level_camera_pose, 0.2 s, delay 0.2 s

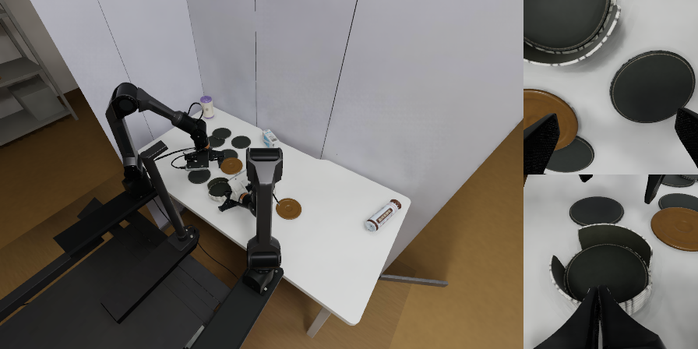R -142 842 655, -63 48 61, 70 1 72, 0. L -239 819 791, -3 99 14, -99 -1 -11, 99. Camera 890, 0 74 67, 100 0 0
R464710414437548561570501572000 L440705448497599514401499489099

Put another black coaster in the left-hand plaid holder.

R465711414438550561570500571000 L431707455499600503402499480100
